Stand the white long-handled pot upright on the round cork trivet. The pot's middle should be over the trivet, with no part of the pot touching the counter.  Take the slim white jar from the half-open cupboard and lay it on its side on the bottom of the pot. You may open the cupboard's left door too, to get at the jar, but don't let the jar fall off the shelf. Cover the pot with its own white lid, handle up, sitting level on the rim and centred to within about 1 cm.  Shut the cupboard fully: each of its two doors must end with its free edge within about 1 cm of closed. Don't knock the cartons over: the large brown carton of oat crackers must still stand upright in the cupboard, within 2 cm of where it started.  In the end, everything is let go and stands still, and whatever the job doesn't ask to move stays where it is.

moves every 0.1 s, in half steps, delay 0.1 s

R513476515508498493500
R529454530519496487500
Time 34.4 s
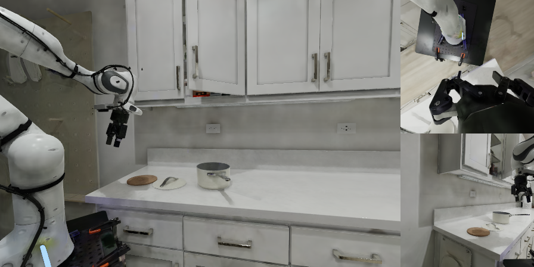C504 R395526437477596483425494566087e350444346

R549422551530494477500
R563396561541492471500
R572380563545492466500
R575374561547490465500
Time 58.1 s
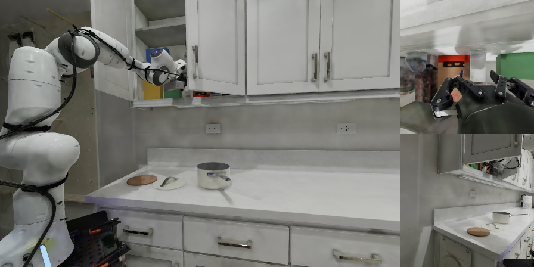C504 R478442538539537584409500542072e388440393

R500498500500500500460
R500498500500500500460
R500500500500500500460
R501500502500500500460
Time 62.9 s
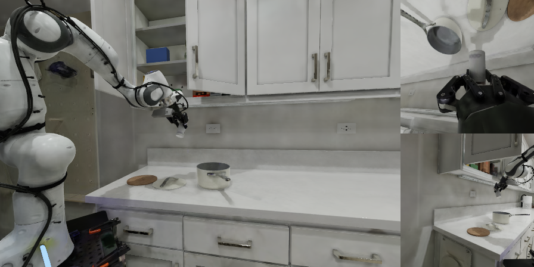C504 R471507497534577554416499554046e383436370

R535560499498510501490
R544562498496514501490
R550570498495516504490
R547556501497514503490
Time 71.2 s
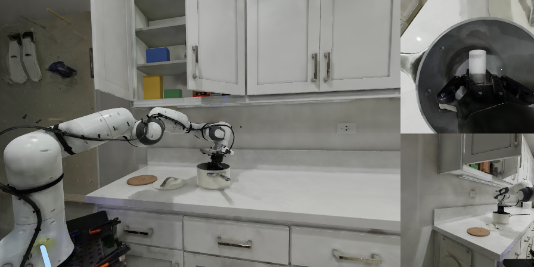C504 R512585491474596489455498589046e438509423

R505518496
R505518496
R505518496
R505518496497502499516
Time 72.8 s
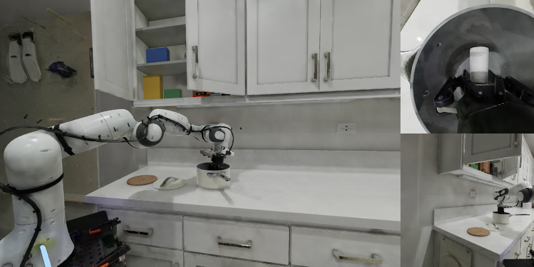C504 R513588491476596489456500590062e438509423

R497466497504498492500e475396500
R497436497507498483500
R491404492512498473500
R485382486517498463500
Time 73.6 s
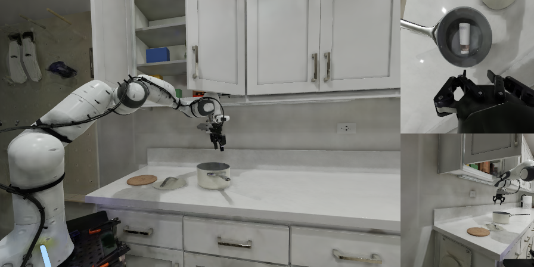C504 R526540506516598515455493589062e423472419

R411698391473502520500
R441652425479500513500
R477536474497498486500
R497448503511496465500
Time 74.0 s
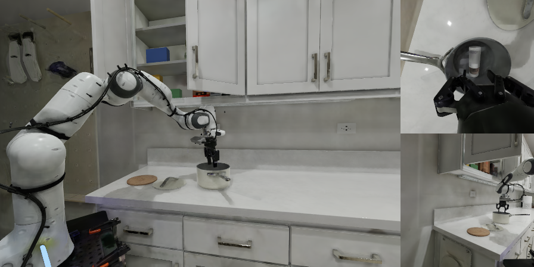C504 R514564490508600506457498590062e417463415

R464404499517494456493
R423388484520492458493
R396404472515490470487
R387424466512488479492
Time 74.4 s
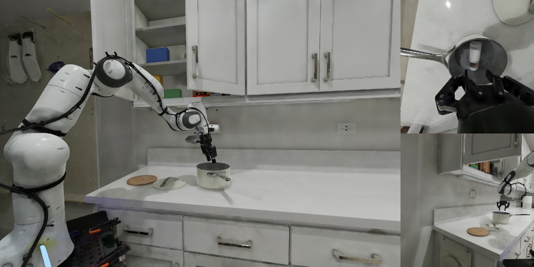C504 R511555489527595514455500590054e408454409

R394438466509488484494
R425454479508492487500
R433454482508492485492
R436450486508492485492
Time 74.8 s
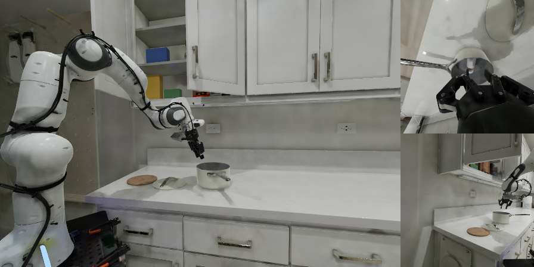C504 R495548483532593520452498587046e397443395

R432444487507490483494
R449446494506492485500
R447440492508492485492
R448436490508492485492
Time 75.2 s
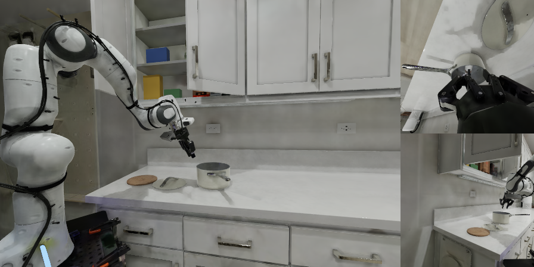C504 R484545478535591523448498586038e391439384

R441432486509492482494
R455438492508494485500
R451434493509492484492
R451432491509492482492
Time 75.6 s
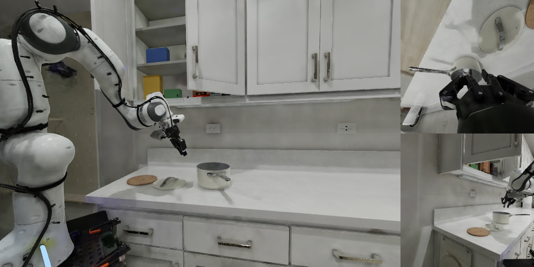C504 R473541474537589527445497584030e385437372

R446428489508492480494
R463432489507496483500
R463428485508496480492
R465426482508496480492
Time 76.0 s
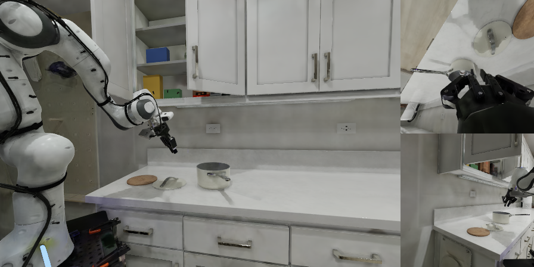C504 R461537471539586532441497581022e379437361

R457422479508496478494
R472428484508496480500
R468424481508496480494
R466422480506498479494
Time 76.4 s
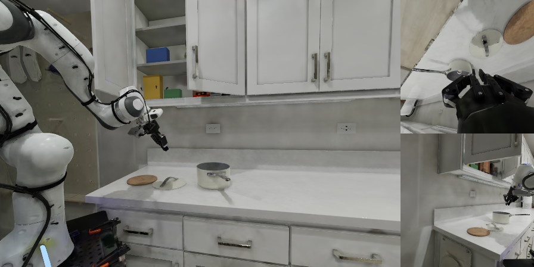C504 R450533468541584537438496578014e372439349

R459418478508498478500e425538422
R475424481504500480500
R472420478506500479496
R467416477506500481500
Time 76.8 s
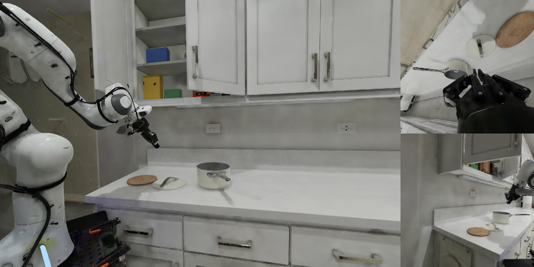C504 R440529465542580542434496575009e365444338

R457412479506500481500
R467418484505500484500
R458414487508500485500
R449412487508500485500
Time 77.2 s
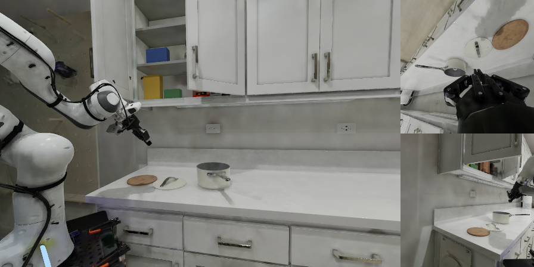C504 R431525461545577545432497573004e359451327

R439408489508498485490
R453414492508500485495
R451410491508500487495
R446408491508500487500e506566437
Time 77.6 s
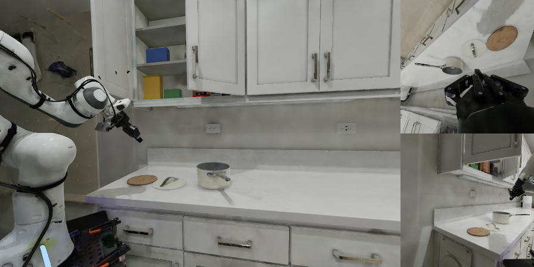C504 R421520459546575548429498571000e357461316

R435404490510498486500
R447408494509498489500
R445408493511498488500
R441406492511500488500
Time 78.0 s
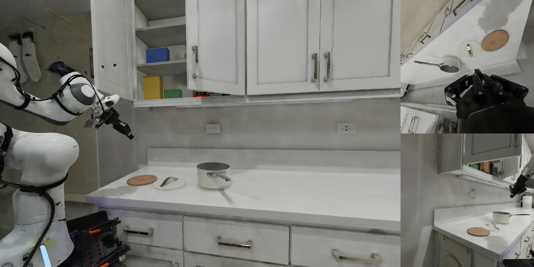C504 R411516457546573551427498568000e360470307

R430402492511498488500
R443408494509500489500
R439404493509500489500
R432400493509498489500
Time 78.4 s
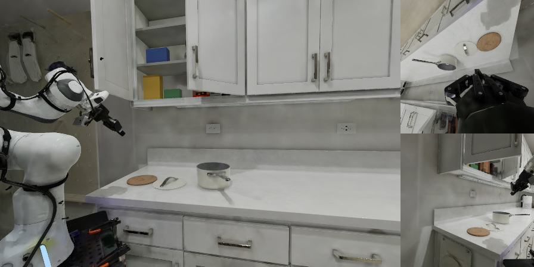C504 R401511455546570554424499565000e364477301

R422396493511498488500
R433400495509498491500
R429398494509498491500e524504496
R422396493509498491500
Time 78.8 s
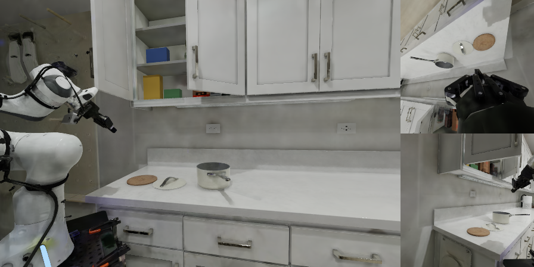C504 R392507454545568558422499563000e368483297

R409392493509496491500
R420398495508498491500
R418398494509498491500
R413396493509498491500
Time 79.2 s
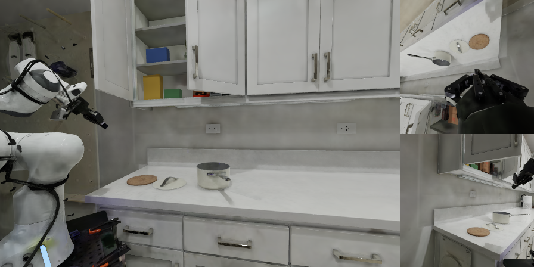C504 R382501452545565561420499560000e372485296

R402392491509496491500
R413402493508498491500
R406378498509496491500
R399354502511496490500
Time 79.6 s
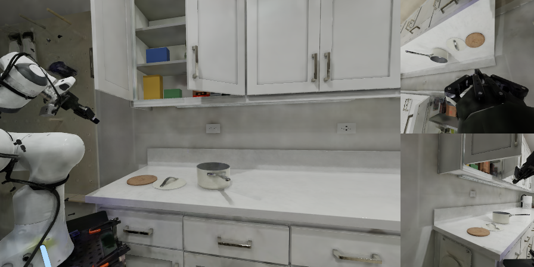C504 R372495451545562564418499558000e374485296

R413370506509498491500
R430352517508502491500
R447338530508504491500
R460358530506506492500
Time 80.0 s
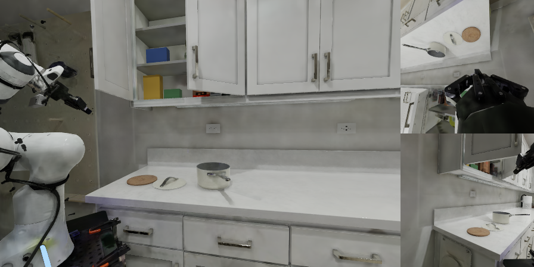C504 R365482450544557569417498555000e373484296

R478342541506508487500
R492328547506510485500
R493350542504508486500
R518368536503506489500
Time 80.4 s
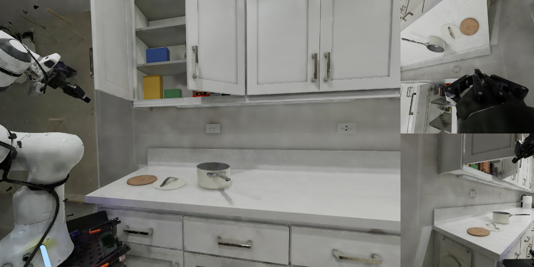C504 R363468452547553570418496557000e368479299

R542388530503506489500
R559396525503504489500e473460532
R570408521503502489500
R576418519504500488500
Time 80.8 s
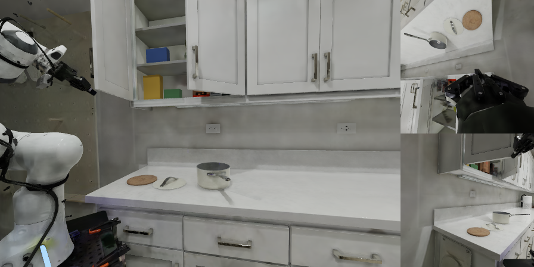C504 R371460455549553569420497560000e366475302

R585426516504500488500
R566432514506500487500
R571436516506500487500
R577438516508500485500
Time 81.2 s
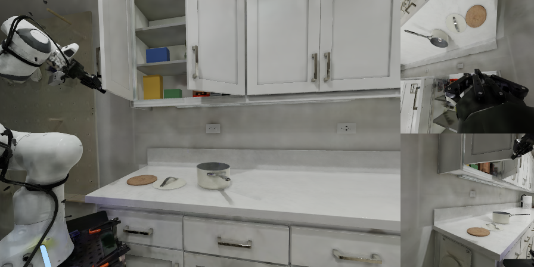C504 R382459456549553569419497559000e367474302

R590438518508502485500
R575438515506502485500
R580438518506504485500
R585436522506504485500
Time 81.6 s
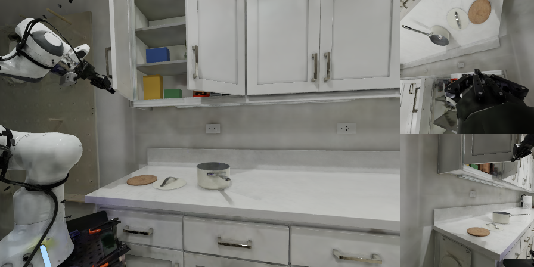C504 R392459457548552570419496558000e368474302

R598434528506504485500
R582436525506504485500
R585436535504504486500e469450540
R590436542504504486500
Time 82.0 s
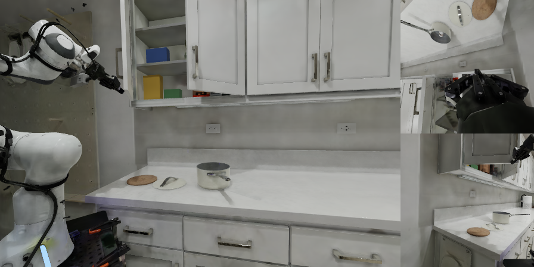C504 R403459459548551572418496558000e368473303

R601436550503504484500
R587436545501506485500
R591438550501506485500
R595434557501506485500
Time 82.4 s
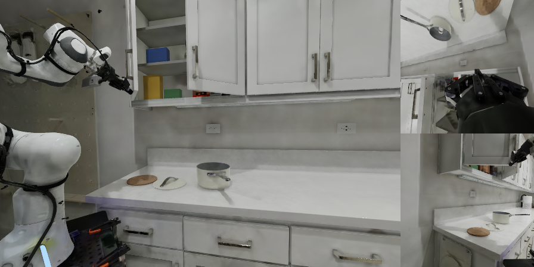C504 R412459463548550572418496557000e367469306

R607430561503506484500
R594428553502506487500
R597426562501506485500
R599426570501506485500
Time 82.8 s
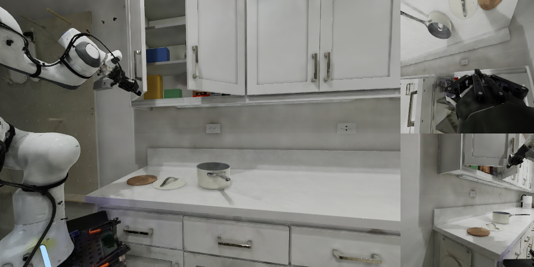C504 R421460468547549573418495557000e367463310

R607426580501506485500
R593426570501506483500
R595424576501506483500
R597426583503506482500
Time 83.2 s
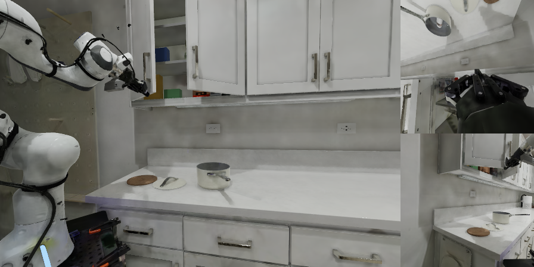C504 R429460475547549573418494557000e369456318

R604426590503506482500e509420621
R592426579503506482500
R592426585501506483500
R591426594501506483500
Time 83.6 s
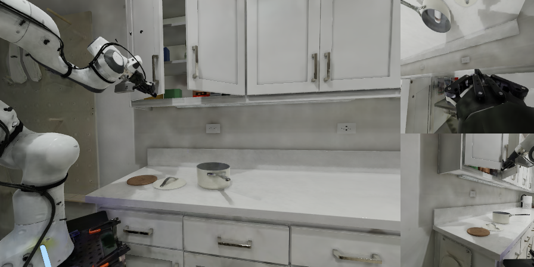C504 R437460483548548574418494557000e371449327

R594426604503504482500
R581426591503504482500
R584428599503504482500
R584432605503504482500
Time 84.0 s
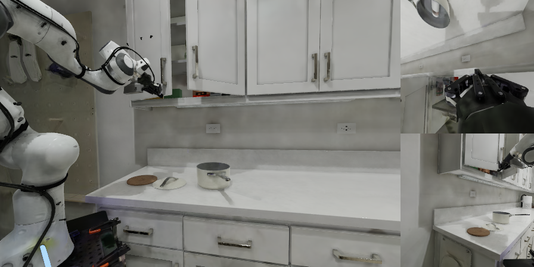C504 R444459492548547574418495557000e374443337

R585436609501504485500
R582442612501504485500
R574444608501504485500
R562448597502502487500
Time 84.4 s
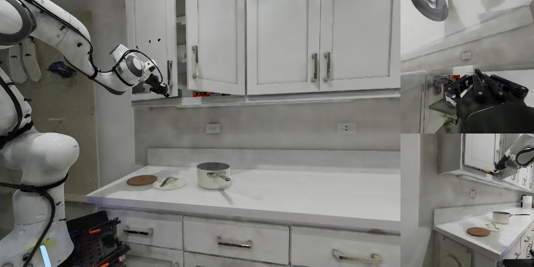C504 R451458501550546574418496558000e377439347

R553448588502502487500
R548448579503502489500
R543448572503502489500
R537450561501502489500
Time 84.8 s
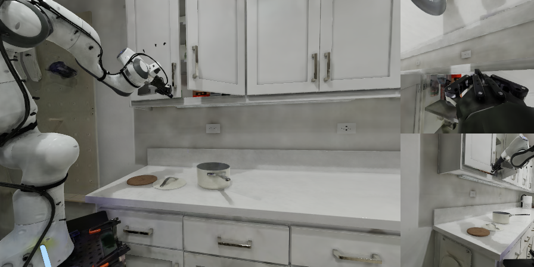C504 R455457508550545574419497558000e379437356

R532452559501502489500
R530452558501502489500
R529454556501500489500
R527454556501500489500
